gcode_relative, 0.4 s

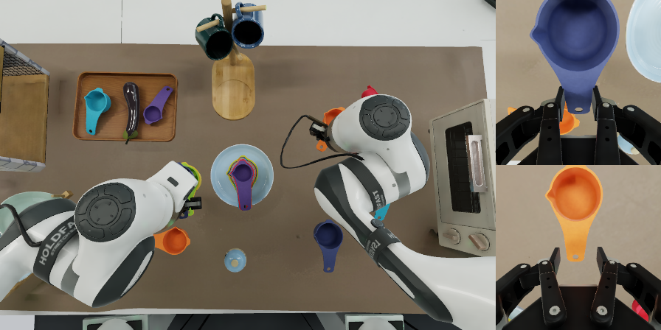R 606 -233 62, 12 -8 -99, -48 -88 1, 54. L 432 165 108, -3 0 -100, 9 -100 0, 34. Camera 461 -5 753, 11 0 -99, 0 -100 0

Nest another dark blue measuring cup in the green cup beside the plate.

T1 G91 G1 X1.6 Y-0.9 Z-8.9 A0.0 B0.0 C0.0 S53.2
T2 G91 G1 X-0.1 Y-0.1 Z-7.7 A0.0 B0.0 C0.0 S0.3
